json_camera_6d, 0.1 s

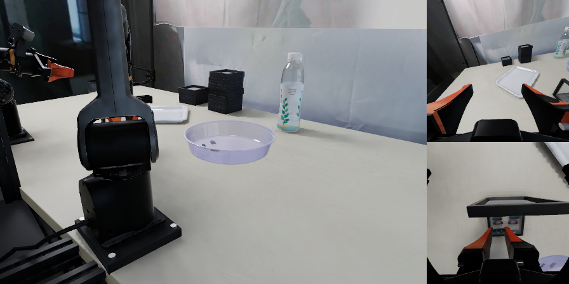R -227 -29 764, -4 92 40, 72 -25 65, 28. L -444 -219 875, 63 -7 77, 72 41 -56, 100. Camera 289, 0 -93 -36
{"right": {"position": [-0.227, -0.029, 0.764], "rotation": [-0.697, -0.309, 0.647, 0.716, -0.252, 0.651], "gripper": 0.028}, "left": {"position": [-0.444, -0.219, 0.875], "rotation": [0.274, -0.911, -0.307, 0.724, 0.406, -0.558], "gripper": 0.100}}

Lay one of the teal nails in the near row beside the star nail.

{"right": {"position": [-0.225, -0.017, 0.767], "rotation": [-0.697, -0.280, 0.661, 0.717, -0.248, 0.651], "gripper": 0.025}, "left": {"position": [-0.444, -0.219, 0.875], "rotation": [0.274, -0.912, -0.307, 0.723, 0.405, -0.559], "gripper": 0.100}}
